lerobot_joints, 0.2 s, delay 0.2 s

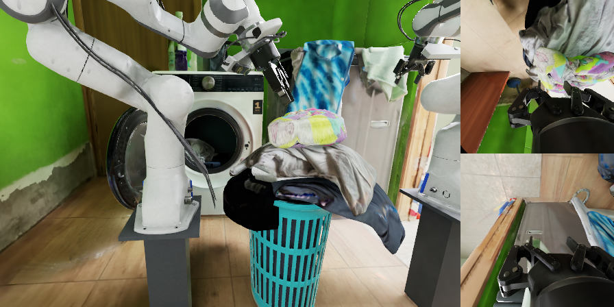R joints -5 -63 -7 -162 -4 126 -9, 340 -522 781, 45 -1 -89, 0 100 -1, 87. L joints -61 -64 -21 -166 -48 120 60, -22 107 728, -24 -46 -86, 89 -45 -1, 63. Camera -736 332 767, 96 -8 -25, -8 -100 0
{"right_j1.pos": -4.9, "right_j2.pos": -63.2, "right_j3.pos": -7.2, "right_j4.pos": -161.7, "right_j5.pos": -4.2, "right_j6.pos": 125.5, "right_j7.pos": -9.3, "right_grip.pos": 99, "left_j1.pos": -60.9, "left_j2.pos": -64.3, "left_j3.pos": -20.6, "left_j4.pos": -166.3, "left_j5.pos": -47.8, "left_j6.pos": 119.5, "left_j7.pos": 60.5, "left_grip.pos": 71}

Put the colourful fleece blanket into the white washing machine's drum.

{"right_j1.pos": -4.9, "right_j2.pos": -63.2, "right_j3.pos": -7.2, "right_j4.pos": -161.7, "right_j5.pos": -4.2, "right_j6.pos": 125.5, "right_j7.pos": -9.3, "right_grip.pos": 100, "left_j1.pos": -62.3, "left_j2.pos": -60.6, "left_j3.pos": -22.2, "left_j4.pos": -166.2, "left_j5.pos": -50.8, "left_j6.pos": 123.0, "left_j7.pos": 64.7, "left_grip.pos": 72}
